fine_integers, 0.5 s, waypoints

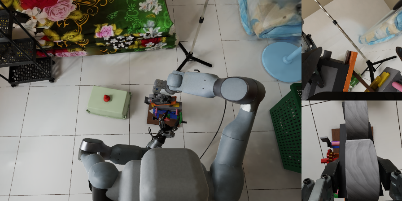R 474 -16 334, 4 20 -98, 99 -11 2, 48. L 373 -95 345, 83 -50 23, -27 -73 -63, 101. Camera 59 51 1515, 32 0 -95, 0 -100 0
47411,-1598,33399,-22411,-20043,-2493,4803,37282,-9450,34530,-15284,10956,-23605,10063

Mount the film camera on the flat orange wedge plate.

47332,-1411,33342,-22391,-20031,-2422,6644,37280,-9444,34538,-15281,10948,-23619,10092
